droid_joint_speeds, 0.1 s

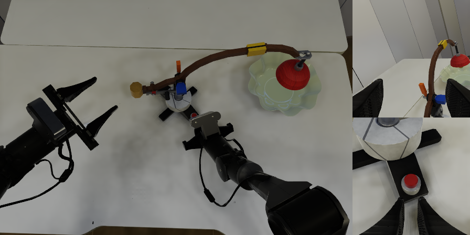R joints 31 123 -57 13 -19 -9, 425 -56 33, 68 35 -65, 46 -89 -1, 11. L joints -2 76 -40 60 -53 -26, 354 152 331, 71 -70 1, -66 -67 -34, 60. Camera 106 -16 863, 38 3 -93, 9 -100 0

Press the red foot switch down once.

[0.02, -0.39, 0.36, 0.10, 0.10, -0.12, 0.47, 0.00, 0.00, 0.00, 0.00, 0.00, 0.00, 0.40]
